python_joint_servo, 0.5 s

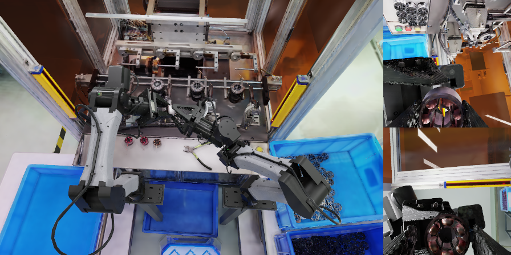R joints 47 66 24 55 -18 103, 213 77 415, 42 88 21, -4 25 -97, 49. L joints 0 65 77 -77 49 -109, 211 98 419, 27 -76 -60, 96 21 17, 35. Camera -196 6 1076, 47 1 -88, 4 -100 1
right.servo_j([0.821, 1.152, 0.421, 0.963, -0.316, 1.798])
right.gripper.move(0.049)
left.servo_j([0.005, 1.128, 1.340, -1.352, 0.863, -1.902])
left.gripper.move(0.035)

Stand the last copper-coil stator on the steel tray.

right.servo_j([0.818, 1.156, 0.419, 0.974, -0.321, 1.799])
right.gripper.move(0.024)
left.servo_j([0.006, 1.128, 1.342, -1.352, 0.865, -1.903])
left.gripper.move(0.028)
